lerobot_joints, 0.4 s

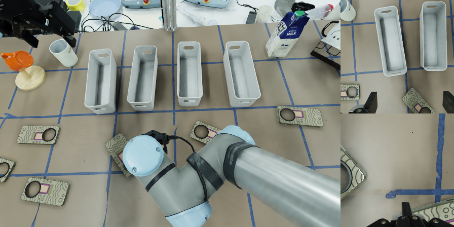R joints 130 -73 118 -135 -91 39, 301 54 41, 1 0 -100, 1 -100 0, 0. L joints -87 -92 -83 -85 88 6, 551 259 384, 16 -2 -99, -6 -100 1, 88. Camera 224 -14 693, 42 4 -91, -2 -100 -5
{"right_j1.pos": 130.2, "right_j2.pos": -73.1, "right_j3.pos": 117.6, "right_j4.pos": -135.1, "right_j5.pos": -90.6, "right_j6.pos": 39.5, "right_grip.pos": 0, "left_j1.pos": -87.4, "left_j2.pos": -91.7, "left_j3.pos": -83.5, "left_j4.pos": -85.3, "left_j5.pos": 88.2, "left_j6.pos": 5.9, "left_grip.pos": 100}

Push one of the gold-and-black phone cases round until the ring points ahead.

{"right_j1.pos": 131.1, "right_j2.pos": -71.8, "right_j3.pos": 120.8, "right_j4.pos": -139.6, "right_j5.pos": -90.6, "right_j6.pos": 40.4, "right_grip.pos": 0, "left_j1.pos": -87.4, "left_j2.pos": -91.7, "left_j3.pos": -83.5, "left_j4.pos": -85.3, "left_j5.pos": 88.2, "left_j6.pos": 5.9, "left_grip.pos": 100}
